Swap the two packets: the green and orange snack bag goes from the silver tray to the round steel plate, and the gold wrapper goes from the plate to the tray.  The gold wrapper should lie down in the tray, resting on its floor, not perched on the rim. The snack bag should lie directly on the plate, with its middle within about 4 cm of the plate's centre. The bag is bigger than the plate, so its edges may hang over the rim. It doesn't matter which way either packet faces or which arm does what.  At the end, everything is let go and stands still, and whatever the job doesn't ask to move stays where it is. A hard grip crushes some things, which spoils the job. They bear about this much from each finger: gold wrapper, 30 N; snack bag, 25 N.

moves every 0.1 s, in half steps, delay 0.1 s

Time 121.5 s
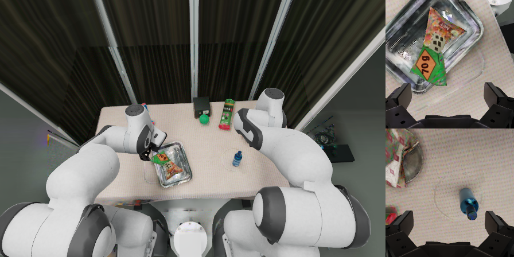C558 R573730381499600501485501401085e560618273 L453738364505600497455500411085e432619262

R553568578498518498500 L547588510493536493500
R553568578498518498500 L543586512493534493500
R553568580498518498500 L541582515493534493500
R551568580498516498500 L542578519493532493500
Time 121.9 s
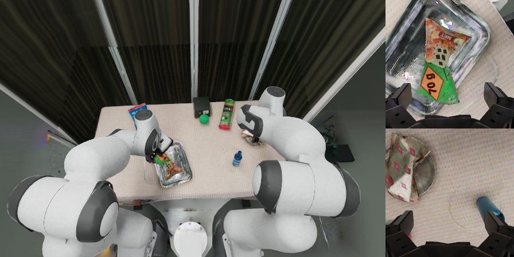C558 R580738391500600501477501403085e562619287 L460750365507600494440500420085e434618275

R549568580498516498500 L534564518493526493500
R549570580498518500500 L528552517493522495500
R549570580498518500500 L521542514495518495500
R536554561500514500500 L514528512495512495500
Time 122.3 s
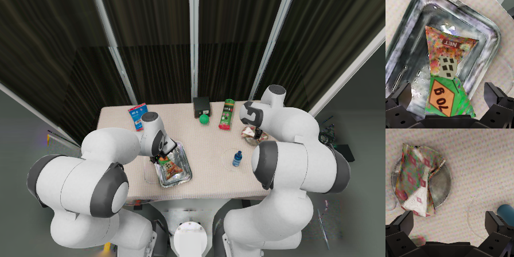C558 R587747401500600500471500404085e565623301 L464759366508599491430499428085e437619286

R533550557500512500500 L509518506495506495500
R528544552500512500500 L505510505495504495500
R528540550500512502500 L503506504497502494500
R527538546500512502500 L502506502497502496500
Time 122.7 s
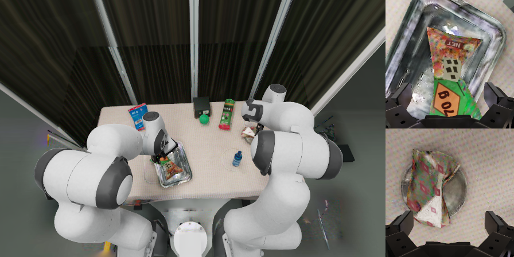C558 R592753408501600500466500406085e567627311 L465761367509599489428499430085e438619290

R524536540500510500500 L504506499495502497500
R518532533500508500500 L504506497
R515528528500508500500 L504504497
R513524526500508500500 L502502498495502497500
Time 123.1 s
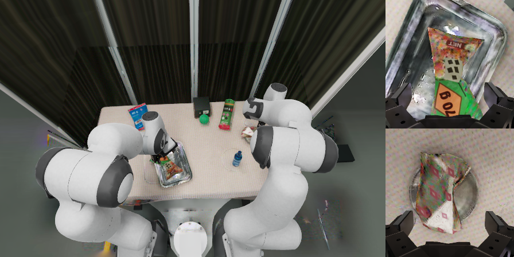C558 R595756412500600499463500407085e568630316 L466761368511599489428500431085e439619291

R515522524502508500500
R515522524502508502500
R514524522500506502500 L500498498498500498500
R511522518500506500500
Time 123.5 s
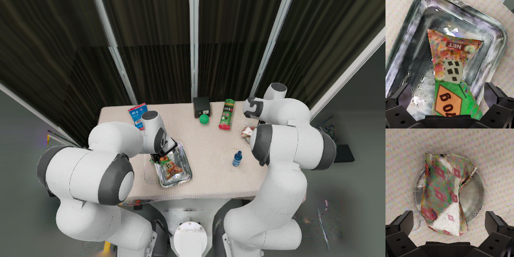C558 R596758415500600500461500408085e569632319 L466762367512598487427499431085e439620292

R509520515
R506516511
R504512509
R504510509
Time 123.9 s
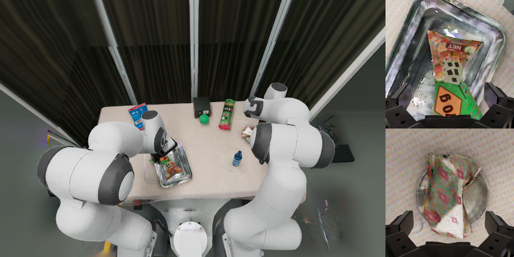C558 R597759416500600499460500408085e569633320 L466761367512598486427499431085e439620292

R503510508
R503508506
R500506502
R500502500
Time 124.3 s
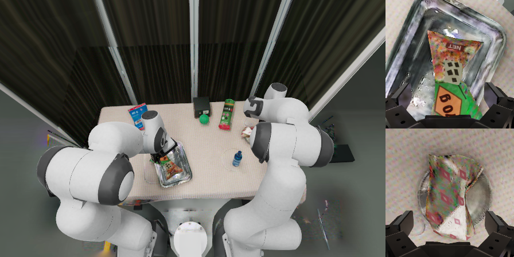C558 R597761417500600499459500409085e569634321 L466761367512598486427499431085e439620292

hold
hold
hold
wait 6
R501518506 L498520502498500498485
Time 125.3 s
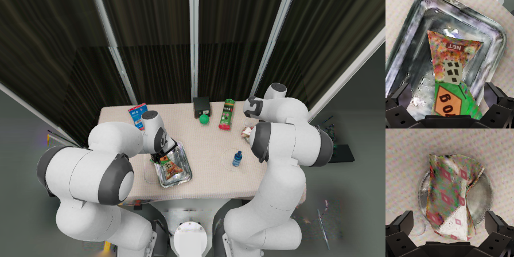C558 R597761417501600500459500409085e569634322 L466761367512598486428499431085e439620292

R504538511 L501542504495500495485
R505566515 L499568508495500495488
R508590519 L498590513495500495500
R508586519 L499586516495500497500
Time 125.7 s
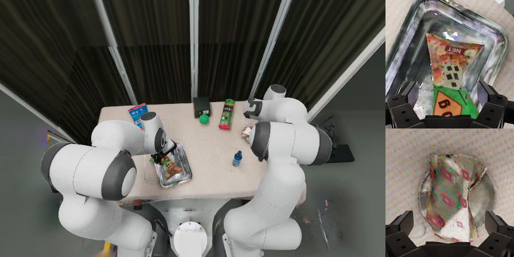C558 R598766417501600500458500409085e570636325 L466767366516597483428500431070e440621297

R505572517 L499574516495500497500
R503552516 L499556518
R501538514 L501544518497500496500
R500530512 L501536516497500496500
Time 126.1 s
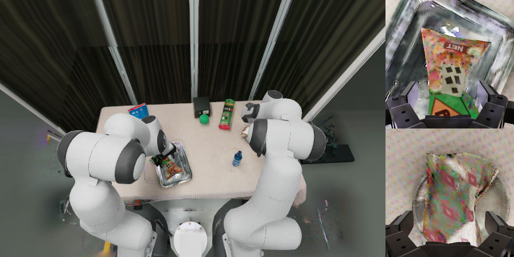C558 R598775418501600499458500409085e570640330 L466775366518596480428499431070e443624306

R500530510 L503536514497500494500
R498532511 L502536510
R498534509 L503536508
R497528507 L503528506
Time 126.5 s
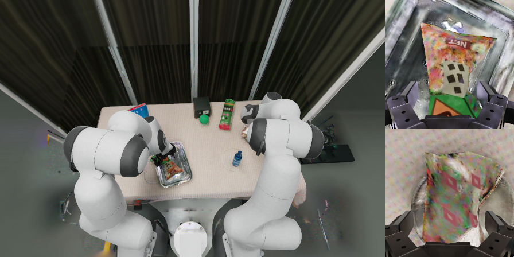C558 R599778418501600499458500409085e571642332 L466779367521595478428500431070e444626311

R497520505 L501520504
R495512505501496504500 L501512504
R495508505501496504500 L499508504
R495506505501494504472 L499508506504500501471
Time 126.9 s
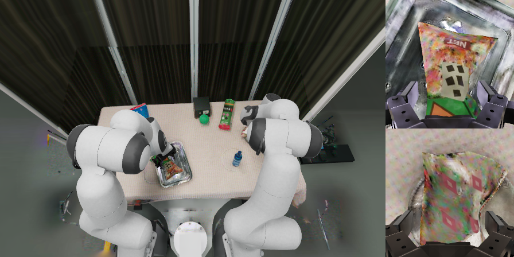C558 R599780418501600499457500410085e571643333 L466781367521595477427499431070e445627313

R495506505501494504472 L499508506504500501471
R497506505501494504475 L501508506505500503473
R499506504500496502485 L501508506505500503482
R501506504500498502494 L500508502502500502490
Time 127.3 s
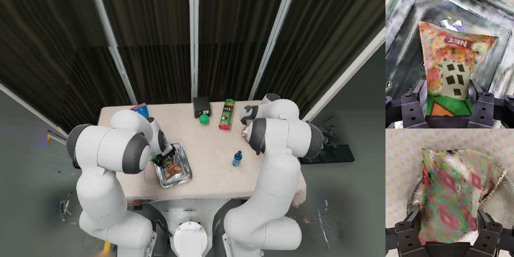C558 R598781418500600499459500409056e571643333 L466781367521595478427500431042e445627313

R502506502 L498506500
R502504502 L498506498
L498504498
L498502498
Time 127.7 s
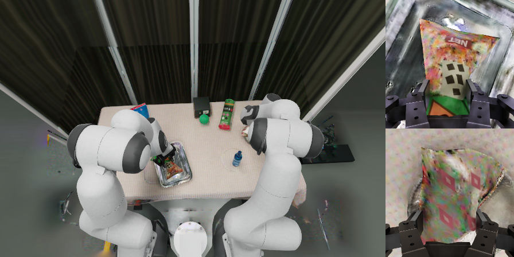C558 R598781419500600500459499409057e572644333 L466782368521595478427500432041e445628313

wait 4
R500486498 L498488498
R500472498 L497472496
R499438496 L497438496
R497406492 L497404494
R495384487 L499382492
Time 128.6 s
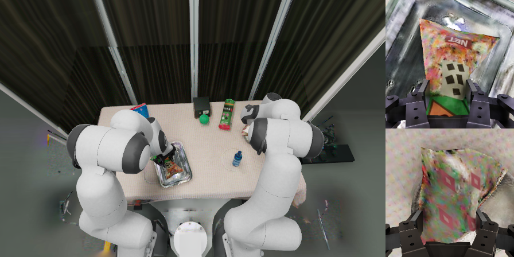C558 R599779420500600501459501409057e572643332 L466780368520596478427500432041e444627312

R496376480 L498372488
R498394476 L497390484
R499418472 L494412481
R498450470493500497500 L494442479
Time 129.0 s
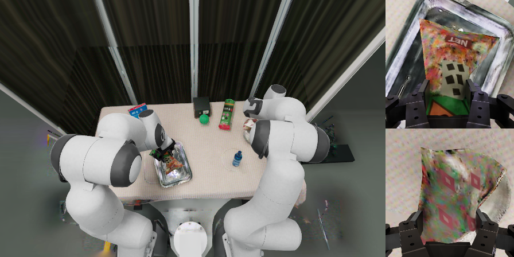C558 R598765422499600503459502409057e571638326 L467767370521596479427501431041e441622302

R498472468493500497500 L494464479
R498484468493500497500 L494476479
R498486468493500497500 L494480481
R498486468493500497500 L497482486
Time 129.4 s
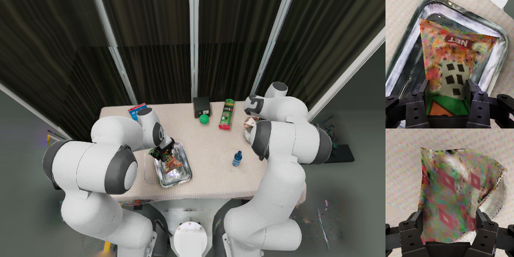C558 R598762422499600503459502409057e570636324 L466763368521596479427500431041e439621297

R498484470493500497500 L501484494
R499484474495500497500 L502490498
R498484480 L504496499
R498488488 L504500499
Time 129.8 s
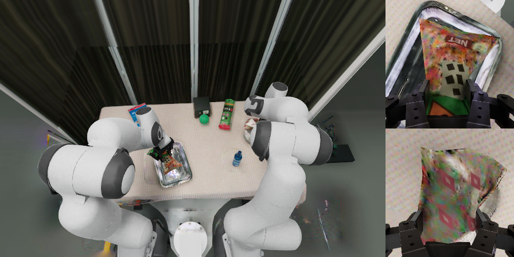C558 R598761419500600501460500408057e570635323 L465761367520595478427500431041e439620295

R497494494 L504504499
L502504502
R500504502 L502504502
R503506504 L500502502
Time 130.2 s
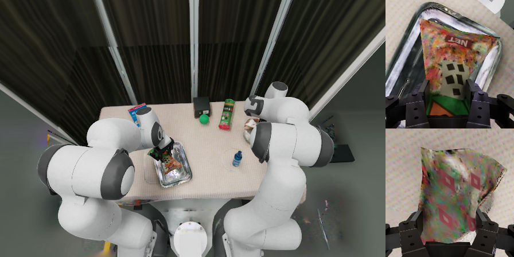C558 R598759418500600500460500408057e569634321 L466761366520595478427500431041e439620294

R503506504 L500502502
R503504506 L500502502
R501504506 L500502502
R501504506 L500502502
R501504506 L500502502
R501504506 L500502502
R476494504500502500500 L495500517500490500500
R454484502500504500500 L488496533498480498500
R427474501500506500500 L483494550497472496500
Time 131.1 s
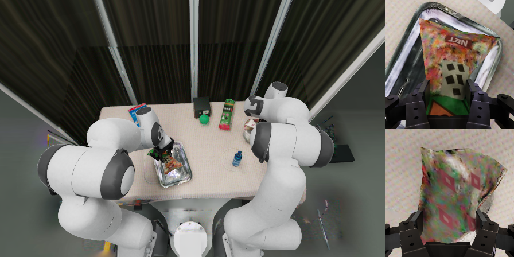C558 R597759418500600500459500409057e569633321 L465760367521595478429499430041e438620295

R412462496500508500500 L481492564497466494500
R402454490500508500500 L482490570497464492500
R430458484500506502500 L489494553497474494500
R431460478498506502500 L489494553495474493500
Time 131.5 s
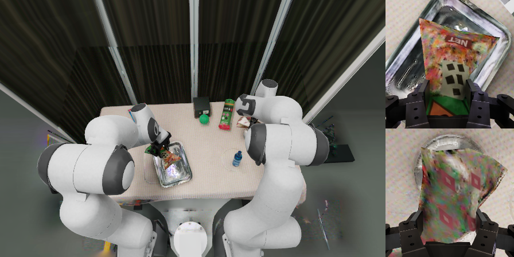C558 R583756420501600500456501410057e565632320 L462759375525595482442500419041e438621297

R430460472498508502500 L490494555495470493500
R420460472498508500500 L485492564494466491500
R434468474 L489494551497474492500
R427472471500506502500 L487492553497472494500
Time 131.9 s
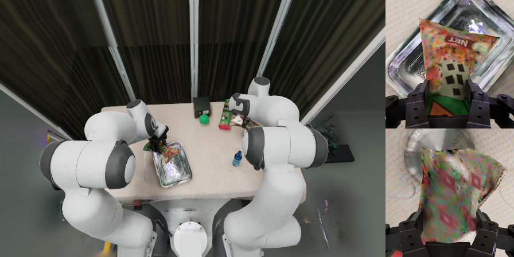C558 R573752419501600500452500412057e562630317 L459758381528595485454500411041e438621300

R424476465500506502500 L488492555497470494500
R415476461498508502500 L485490564497466494500
R408480454500508500500 L482490568499464494500
R405484450500508500500 L481490571499462496500
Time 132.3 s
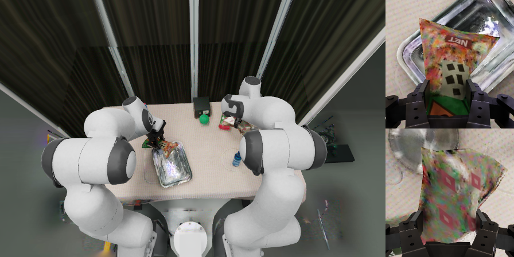C558 R562750416500600500449500414057e559628313 L457756388531595489468500405041e438622302

R407488446500508500500 L481492573499462496500
R435490457500506500500 L486496557499472496500
R439494456502506502500 L487496559499472496500
R437498455502508502500 L485496562501468496500
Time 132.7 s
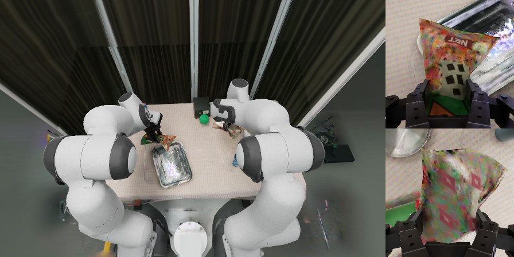C558 R549750411501600498446499416057e556626310 L454755395532594493483499402041e437623305

R428502450504508501500 L481494571501464496500
R442500462504506501500 L484496558501474496500
R438500461506506501500 L483498560502472498500
R434500461506506501500 L483498562502470498500
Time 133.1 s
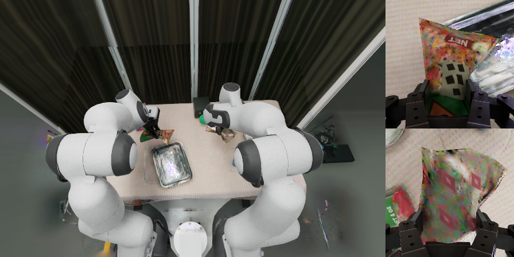C558 R540751406500600497444498417057e554625308 L452753401533594498496499400041e437624307

R425502457506508501500 L481496571502464498500
R441500464506506501500 L484498558502474498500
R438500463506506501500 L483496560504472497500
R434500461506506501500 L481496564503468495500
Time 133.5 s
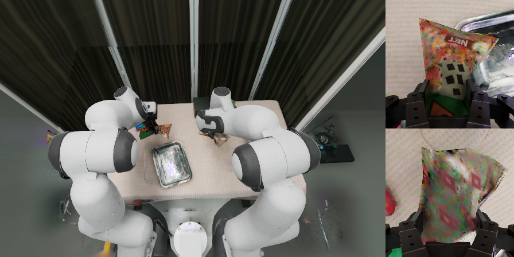C558 R530753401501600497441498419057e552625306 L449752408533595502510499400041e437625310

R425502457506508501500 L479494571503464495500
R443498466506506501500 L482498558502474498500
R439500465504506501500 L481498561502472498500
R436500463504506501500 L479498565502470498500
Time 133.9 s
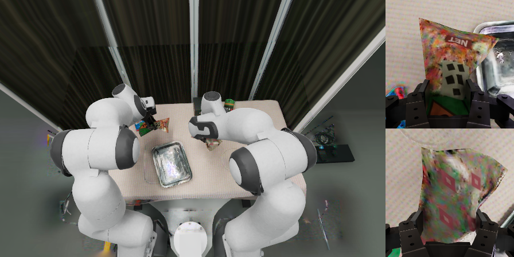C558 R520755395501600497438499421057e550624305 L447751414532594507524499403041e437626312

R427502459507508503500 L477496573504464497500
R443500468507506503500 L483498560504474497500
R439502465507506503500 L483498560504472497500
R437502465504506501500 L481498562502470498500
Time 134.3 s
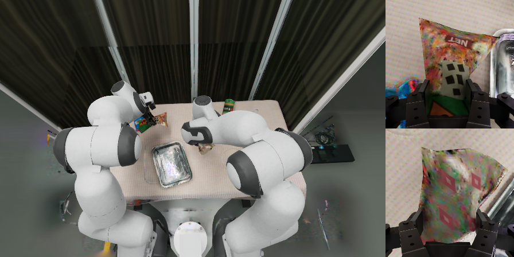C558 R510756390501600498435499424057e548624304 L444750421530595512537500407041e438628315

R426504461504508501500 L478496569502466498500
R442502470504506501500 L482498556502476498500
R437506469505506503500 L487500549504480497500
R433510468505506503500 L490502543504484497500
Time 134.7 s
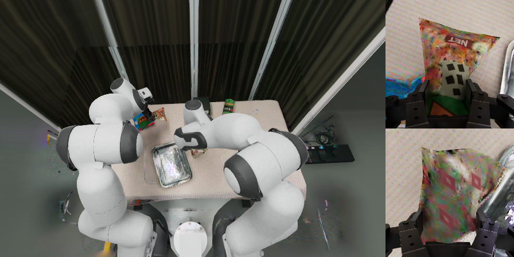C558 R499756384501600498433499426057e545624303 L441748428529595516550499414041e438629317

R424514463505508503500 L490500543504482497500
R440514472504506501500 L492500536504486497500
R434518474504506501500 L495502529504492497500
R430522474505506503500 L498504523502494498500
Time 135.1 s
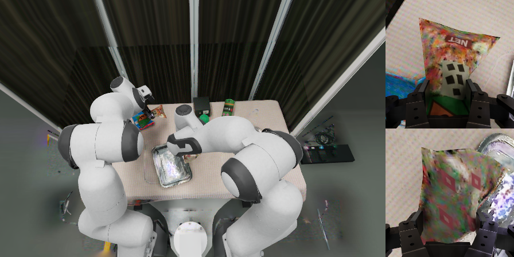C558 R491758380501600498431500428057e543625303 L440748430528594518555500416041e438630318

R418524473505508503500 L500504520
R434520482503506504500 L499504518
R437536487503506504500 L499504518
R438552495503506504500 L499504514
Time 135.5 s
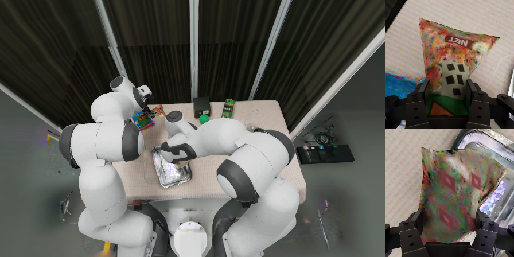C558 R482761374502600499428500430057e540626304 L440748431528594518556499417041e438630319

R439562499503508504500 L498502511
R450572503501506504500 L497502507
R461572509
R474556515
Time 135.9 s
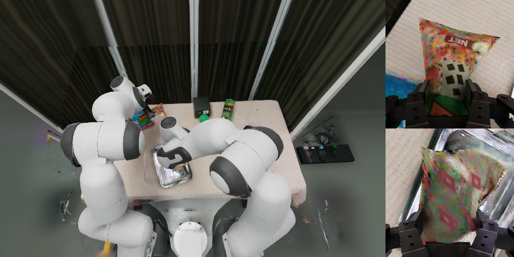C558 R475769372502600499426500432057e536629308 L440749433528594519557499418041e438631320

R483542517
R487532519
R487528517
R486528515
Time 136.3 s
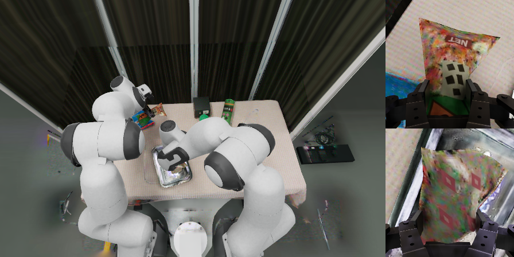C558 R474776372501600498426500433057e533633313 L440749433528594519557499418041e438631321

R486520513
R486520513
R486520513
R488518512
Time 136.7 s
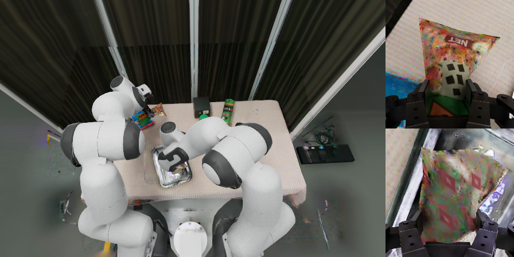C558 R474779372501600498426500433057e531634315 L440749433528594519557500418041e438631321

R492514510
R493510507
R494506503
R498504500
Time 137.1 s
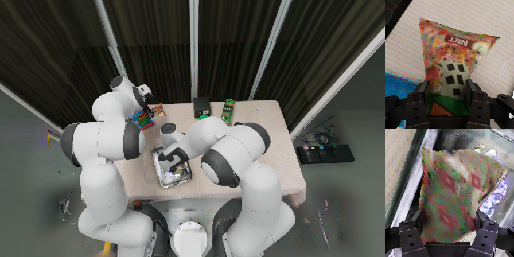C558 R474780372501600498426500433057e531635316 L440749433528594519557500418041e438631321

R498502500505500503528
R498502500505500503528
R498502500505500503525
R498502500503500504516
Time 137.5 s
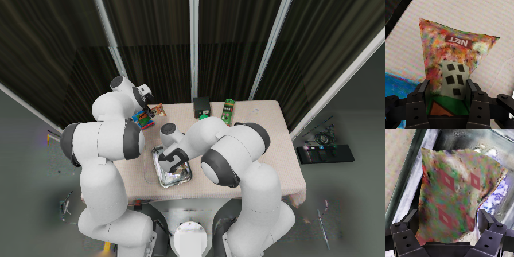C558 R474781372501600498426500433073e531635316 L440749433528594519557500418041e438631321

R498502502503500504507
hold
hold
hold
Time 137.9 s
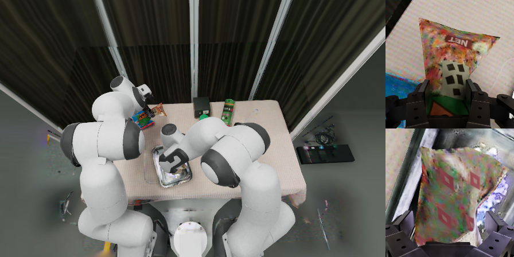C558 R474781372500600500426500433085e531635316 L440749433528594519557500418041e438631321

hold
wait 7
R500474500
R500450500
R500420500
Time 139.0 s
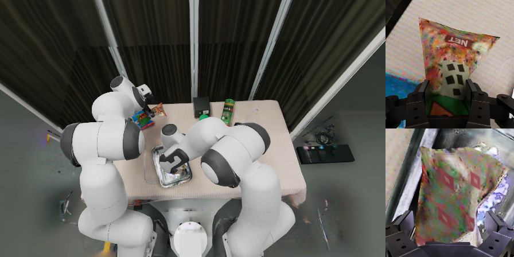C558 R474780373500600500426500433085e531635315 L440749433528594519557500418041e438631320

R503398495
R508386488
R529388480 L518500497
R550398474 L537500491
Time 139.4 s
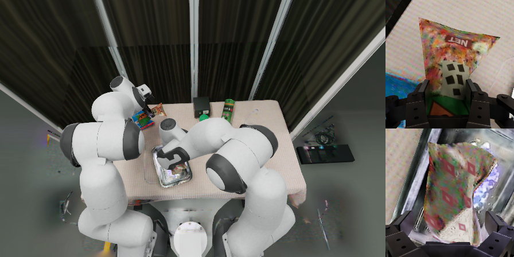C558 R473769374499600502425500433085e535630309 L440749433528594519557499418041e438631320

R568410471 L549500489
R583428466495498497500 L568498485
R593438463 L582498483
R598446459 L594498481
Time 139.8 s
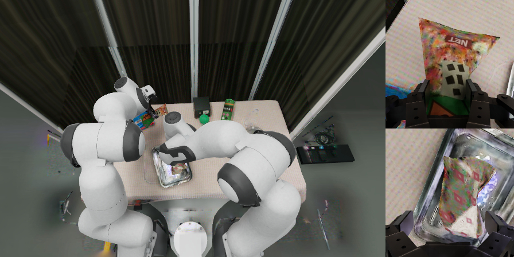C558 R480757374499600502425501434085e541624300 L447749431529594518555499416041e439630319

R575460464 L570498485
R577462465 L568498483500494502500
R581464467 L568498483500494502500
R591462465 L578498480501494504500
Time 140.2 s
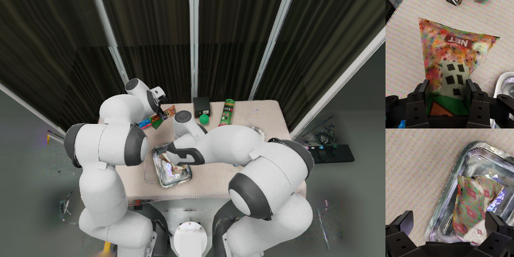C558 R492752371500600502425501433085e548621291 L461748428530594519555499416041e443629317

R574468470 L560500485501494504500
R577464467 L566500484499494504500
R579462467 L568500483499494504500
R589460465 L578498482499494504500
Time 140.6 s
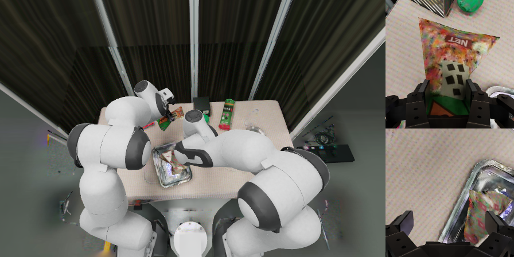C558 R502749370500600502425501433085e552619285 L471748426530593519555499417041e445629315

R571466468 L561498487501494504500
R575464468 L565500486501494504500
R577464465 L568500485501494504500
R587460464 L578500482499496504500
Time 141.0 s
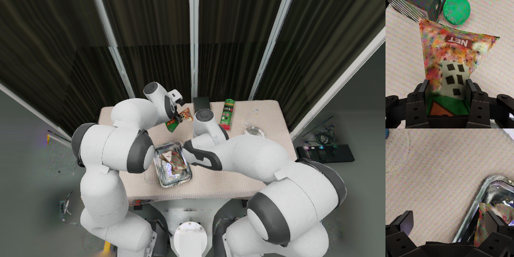C558 R514744368500600502425501433085e557618276 L483748423530593519556499417041e448628314

R569468467 L561500487499496504500
R573466468 L565500488501496504500
R577464465 L570500491501494506500
R587462466 L581500489501494506500
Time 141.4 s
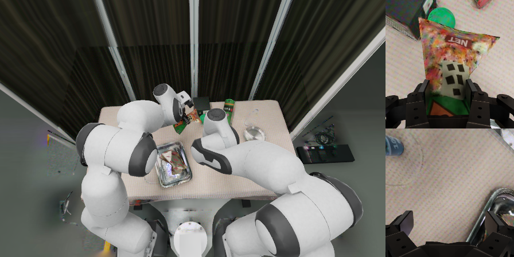C558 R523741366500600502425501434085e560618270 L493747420531593519556498417041e450628313

R570468469 L564502494501494504500
R574466470 L571504497501494504500
R579466467 L574506503501494504500
R591462467 L586506504501494504500
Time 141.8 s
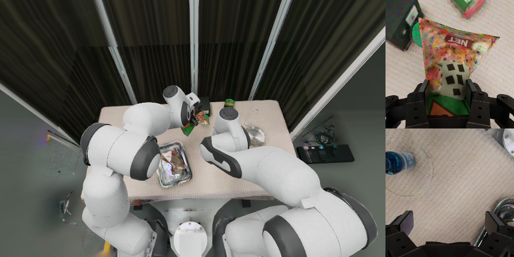C558 R533737364499600501425500434085e564619262 L503747417530594519556498417041e453628312

R572470470 L571508511
R574468470 L578510516
R577466467 L583512521501496504500
R589464465 L594512523501496504500
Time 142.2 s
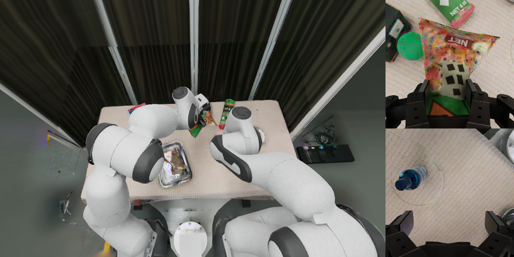C558 R543734362499600501425500434085e566620255 L514746414530594518556498417041e456629311

R570470469 L577514522501496504500
R571468468 L582514524501496504500
R575468466 L586516525501494504500
R587466466 L598514525501494504500
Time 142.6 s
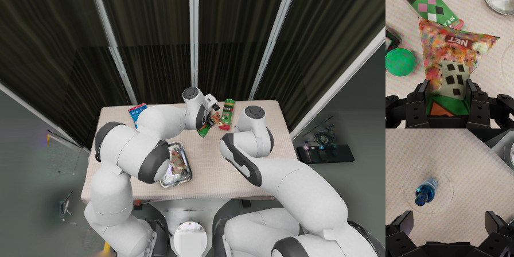C558 R554730360499600501425500434085e567622249 L525746414530594519556498417041e460631313

R570472469 L580514524501494504500
R571470468 L584516523501496504500
R573468468 L586516523499496506500
R585464466 L596516523499496506500
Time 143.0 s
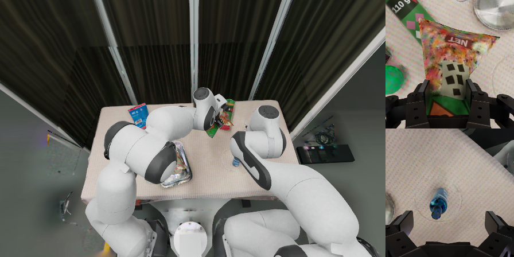C558 R565726358500600502425501434085e567624243 L538746414530593519557499418041e465634315

R568470471 L577516522499496506500
R568466473 L582516524499496506500
R570464473 L584516523499494506500
R580460473 L596516525501494506500
